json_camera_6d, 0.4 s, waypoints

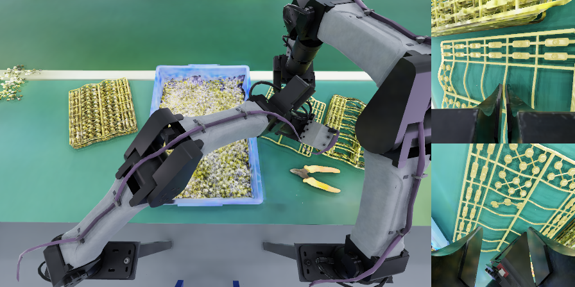R 221 -149 600, 8 26 96, 99 6 -9, 58. L 258 -47 611, 76 20 62, -38 91 17, 4. Camera 553, -1 -43 -90
{"right": {"position": [0.221, -0.149, 0.600], "rotation": [0.084, -0.963, 0.257, 0.994, 0.061, -0.095], "gripper": 0.058}, "left": {"position": [0.258, -0.047, 0.611], "rotation": [0.528, 0.361, -0.769, -0.378, 0.911, 0.167], "gripper": 0.004}}

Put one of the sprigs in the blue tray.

{"right": {"position": [0.229, -0.143, 0.621], "rotation": [0.074, -0.956, 0.283, 0.991, 0.040, -0.127], "gripper": 0.058}, "left": {"position": [0.258, -0.047, 0.611], "rotation": [0.527, 0.361, -0.769, -0.377, 0.911, 0.169], "gripper": 0.000}}
